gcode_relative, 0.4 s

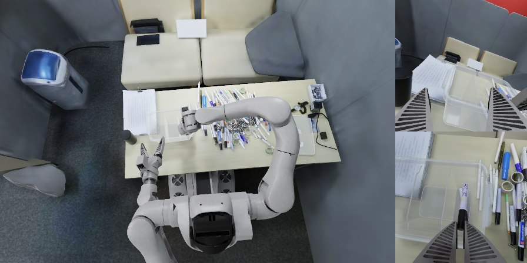R 425 88 167, 22 12 -97, 19 -98 -8, 13. L 354 272 207, 93 3 -37, 15 -94 31, 119. Camera 33 34 1272, 32 -1 -95, -6 -100 -1

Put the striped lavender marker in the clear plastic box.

T1 G91 G1 X2.9 Y2.9 Z-35.9 A-0.7 B4.5 C-0.4 S8.4
T2 G91 G1 X0.0 Y0.0 Z0.0 A0.0 B0.0 C0.0 S119.0
